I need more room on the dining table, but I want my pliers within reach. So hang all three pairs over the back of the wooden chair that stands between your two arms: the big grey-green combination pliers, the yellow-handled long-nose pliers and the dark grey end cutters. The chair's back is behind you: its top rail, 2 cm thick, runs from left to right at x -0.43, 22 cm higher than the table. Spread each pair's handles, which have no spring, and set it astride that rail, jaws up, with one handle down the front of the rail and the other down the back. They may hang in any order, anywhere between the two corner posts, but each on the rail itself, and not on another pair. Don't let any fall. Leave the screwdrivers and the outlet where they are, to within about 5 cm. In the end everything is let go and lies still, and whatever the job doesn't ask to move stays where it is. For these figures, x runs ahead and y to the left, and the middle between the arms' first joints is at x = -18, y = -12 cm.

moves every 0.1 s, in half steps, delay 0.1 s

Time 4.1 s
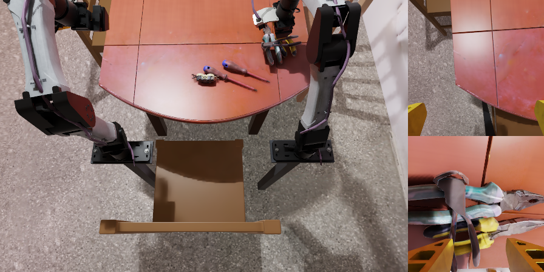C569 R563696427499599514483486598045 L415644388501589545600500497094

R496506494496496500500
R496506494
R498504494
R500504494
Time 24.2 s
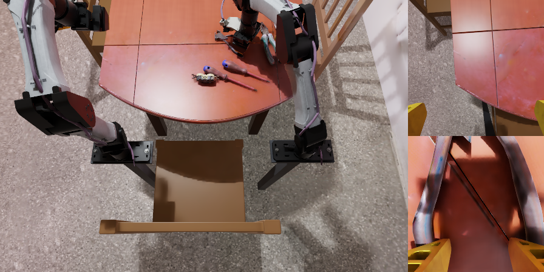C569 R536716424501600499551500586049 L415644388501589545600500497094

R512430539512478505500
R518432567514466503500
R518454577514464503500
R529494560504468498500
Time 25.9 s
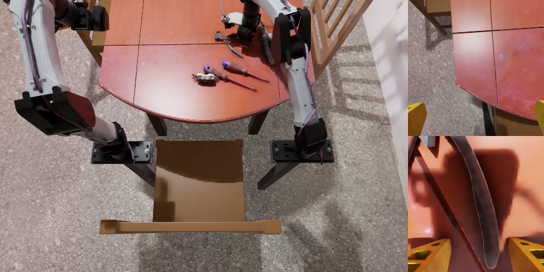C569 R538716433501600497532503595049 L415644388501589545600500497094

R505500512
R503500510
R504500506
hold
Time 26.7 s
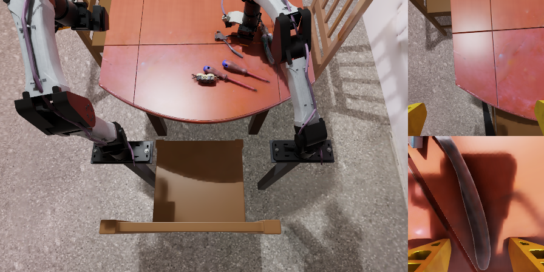C569 R539716435501600499532500595044 L415644388501589545600500497094

R500496496498500500460
R500496494498500500464
R500498494498500500482
R500498496498500500489
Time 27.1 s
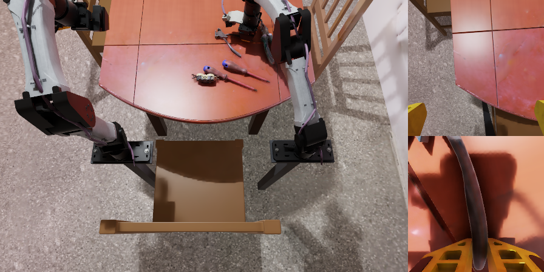C569 R539716435501600499532501595012 L415644388501589545600500497094

R498496496498500500489
R500496496498500500489
R500486494
R500476492
R501450486502498500490
R501424482504498502490
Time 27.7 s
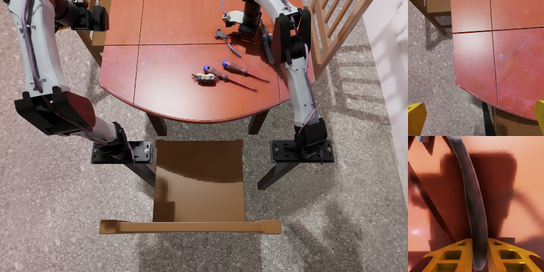C569 R539716435501600499532501595012 L415644388501589545600500497094

R488394465510494507490
R477364451513490511490
R448338431525482519490
R418326427536474530490
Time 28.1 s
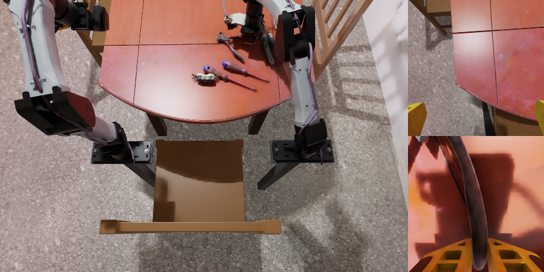C569 R540712429502600495531504595012 L415644388501589545600500497094

R392330402542464538490
R376340395543458547490
R378348387543456553490
R382348387543454557490
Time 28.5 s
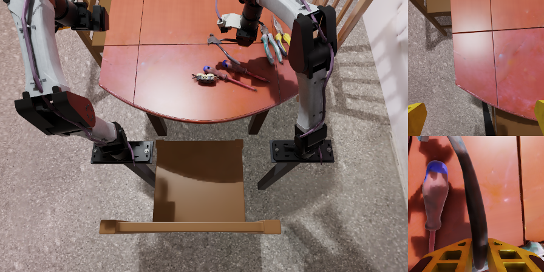C569 R527691407489599507513494599012 L415644388501589545600500497094

R388346385543452561490
R391344379542450565490
R393342374540448568490
R395340370538446570490
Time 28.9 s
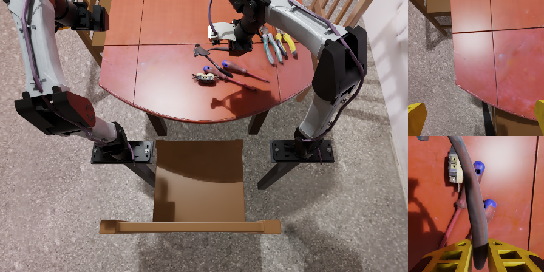C569 R515675387466592516492480598012 L415644388501589545600500497094

R394340368534442572490
R394338364532440576490
R392340359530438578490
R392338353525436580490
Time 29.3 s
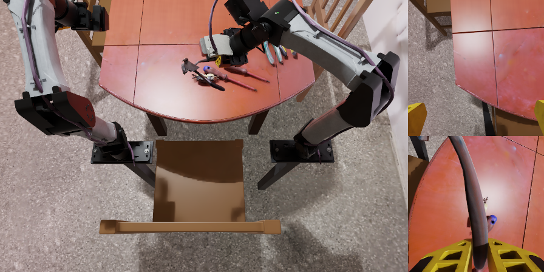C569 R502660366439578513473464589012 L415644388501589545600500497094

R391336349523432581490
R391334347521430583490
R393334344519428585490
R397332340517426585490
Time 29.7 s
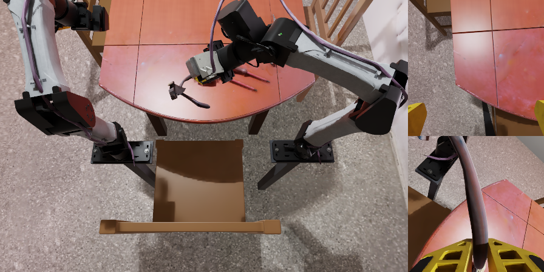C569 R487648347421561496459452577012 L415644388501589545600500497094

R404332332513426587490
R406336328509426585490
R412342327505430580490
R420340325503434578490
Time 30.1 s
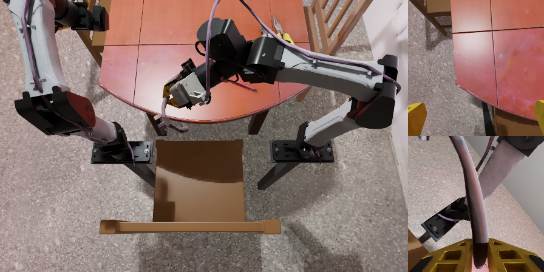C569 R471638322414540468449438560012 L415644388501589545600500497094

R430342326498448572490
R438348328490458564490
R442366332481474549490
R439382342474488537490
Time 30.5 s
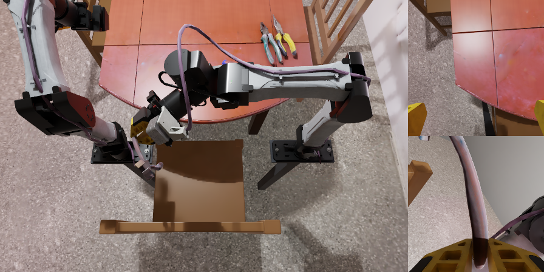C569 R457632295421525444446430546012 L415644388501589545600500497094

R442402354470500526490
R446412365467508520490
R461428384465510518490
R474438398463512516490
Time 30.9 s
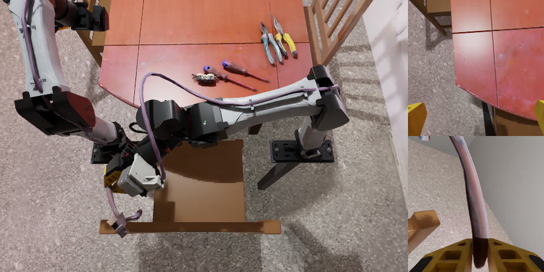C569 R446636270424522439442434548012 L415644388501589545600500497094

R490454427463512518490
R499464450465510520490
R505480476469508522490
R505490490473508524490
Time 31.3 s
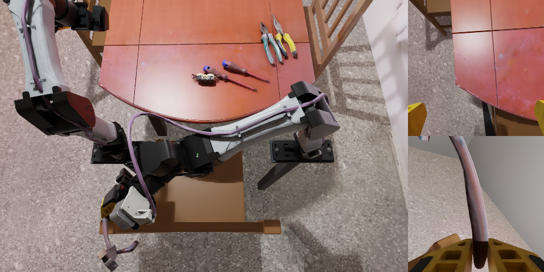C569 R444646257423522440440442555012 L415644388501589545600500497094

R506490502475506523490
R510482509477504523490
R515476517477502515490
R520500527482502501490
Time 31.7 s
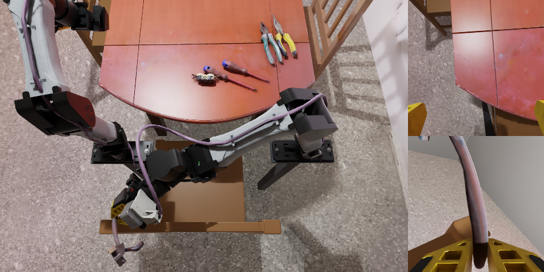C569 R445657258422519441442444559012 L415644388501589545600500497094

R524510535480504491490
R531504526479502489490
R529488514472502492490
R528476508468502496490
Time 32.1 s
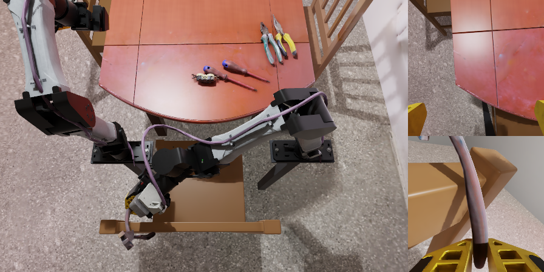C569 R448673265422530444437455564012 L415644388501589545600500497094

R526474496468500500490
R526486494472500500490
R524492495476500499490
R520500495482500497490
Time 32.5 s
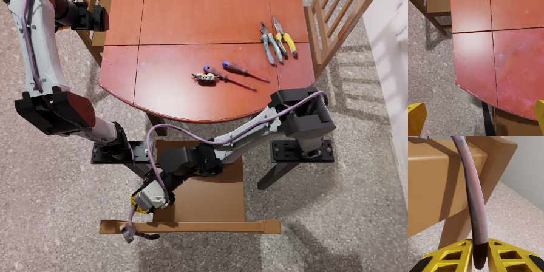C569 R450676266422526443437465570012 L415644388501589545600500497094

R516500495486500497490
R514502495490500497490
R512502495492498498490
R512502497494498498490
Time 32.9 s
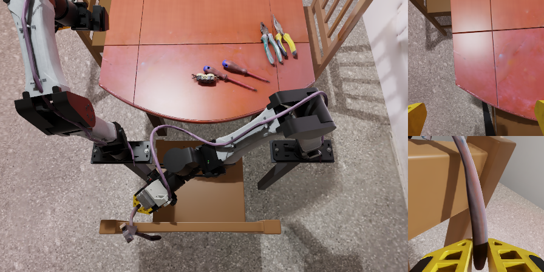C569 R451676265422523442438469572012 L415644388501589545600500497094

R510500497
R510500497
R510500497
R510500497
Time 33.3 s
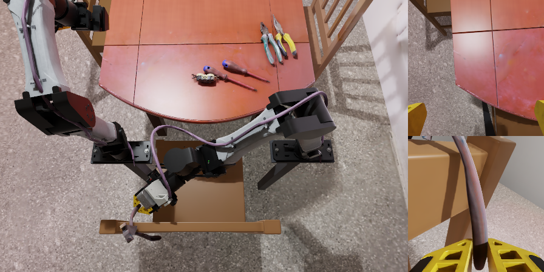C569 R451676265422523442438470572012 L415644388501589545600500497094

R510500497
R508500496
R508500496
R508500496
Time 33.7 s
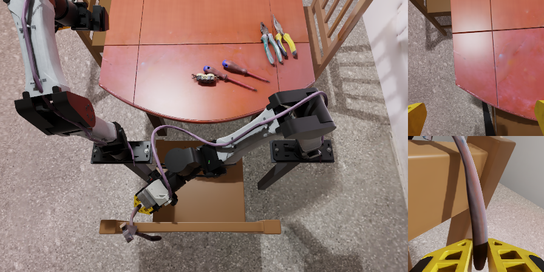C569 R452676265422523442438471573012 L415644388501589545600500497094

R508500496500498498514
R506500496500498498505
R506500496
R498478496498500506500
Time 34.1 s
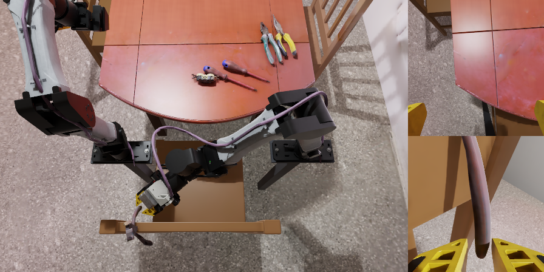C569 R453680265423527442436473572019 L415644388501589545600500497094

R494466496497500510500
R492466498497500510500
R492468500497500510500
R494468500497500510500
